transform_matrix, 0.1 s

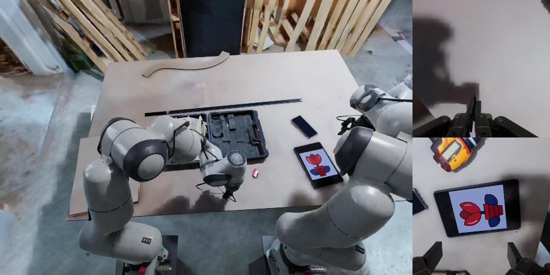R 447 -598 221, -2 21 -98, -100 -9 0, 86. L 271 -73 35, 0 -1 -100, 84 -54 0, 5. Camera -127 21 1122, 56 2 -83, 1 -100 -2
right matrix: 0.087 -0.996 -0.020 0.447 -0.974 -0.089 0.207 -0.598 -0.208 0.002 -0.978 0.221; gripper: 0.086
left matrix: 0.544 0.839 -0.003 0.271 0.839 -0.544 -0.009 -0.073 -0.009 0.003 -1.000 0.035; gripper: 0.005

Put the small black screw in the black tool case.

right matrix: 0.088 -0.996 -0.021 0.447 -0.974 -0.090 0.206 -0.598 -0.208 0.002 -0.978 0.222
left matrix: 0.565 0.825 0.008 0.326 0.825 -0.565 0.007 -0.033 0.011 0.002 -1.000 0.088; gripper: 0.000
